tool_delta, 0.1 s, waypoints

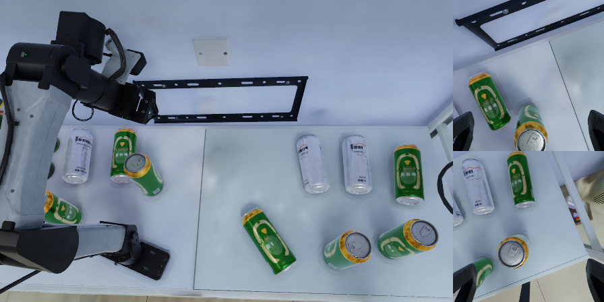R 421 488 120, 15 89 43, 94 2 -35, 98. L -227 501 382, 17 91 39, 93 -2 -36, 98. Camera 787, -4 88 47, 100 5 0

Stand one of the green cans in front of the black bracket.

R461450493508507490500 L446503501507509490500
